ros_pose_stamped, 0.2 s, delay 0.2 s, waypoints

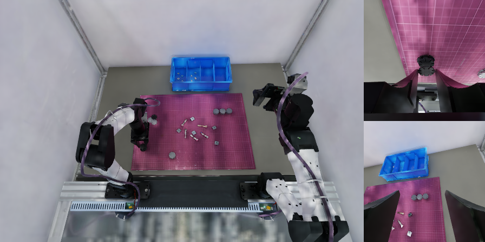R 311 -282 323, 98 7 -17, 2 -96 -28, 84. L 219 255 41, -4 1 -100, 6 -100 -1, 30. Camera -156 14 957, 48 4 -88, 1 -100 -4
right_pose: {position: {x: 0.3111, y: -0.2818, z: 0.3226}, orientation: {x: -0.762, y: 0.082, z: -0.632, w: 0.113}}
right_gripper: {position: 0.0844}
left_pose: {position: {x: 0.2188, y: 0.2551, z: 0.0409}, orientation: {x: -0.999, y: -0.029, z: 0.021, w: 0.006}}
left_gripper: {position: 0.0299}

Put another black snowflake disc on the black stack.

right_pose: {position: {x: 0.3112, y: -0.2819, z: 0.3229}, orientation: {x: -0.762, y: 0.082, z: -0.633, w: 0.113}}
left_pose: {position: {x: 0.2176, y: 0.2563, z: 0.0282}, orientation: {x: -0.998, y: -0.068, z: 0.004, w: 0.000}}
left_gripper: {position: 0.0242}
